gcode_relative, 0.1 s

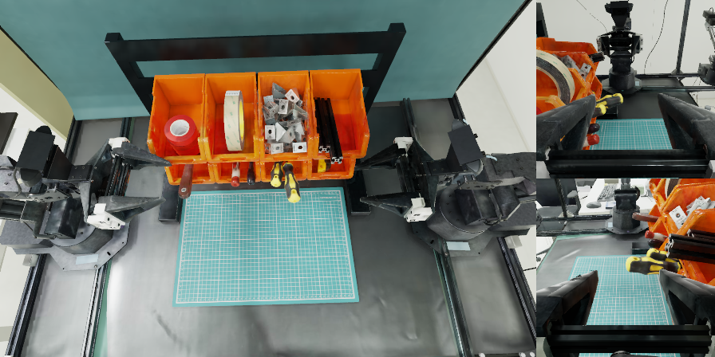R 2 -183 267, 1 99 -13, 100 -1 -2, 60. L -6 182 320, -3 -100 5, -100 3 1, 61. Camera -210 -4 758, 42 0 -91, -3 -100 -2

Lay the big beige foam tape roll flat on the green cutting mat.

T2 G91 G1 X-0.9 Y-2.9 Z1.6 A3.3 B1.8 C0.0 S60.8
